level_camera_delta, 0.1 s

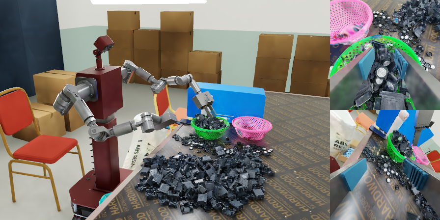R 51 704 1658, 51 48 71, 83 -51 -25, 66. L 317 701 1815, 50 74 -45, -66 0 -75, 36. Camera 863, 0 34 94, 100 0 0

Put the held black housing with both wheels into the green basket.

R500500500 L490488508500501500501
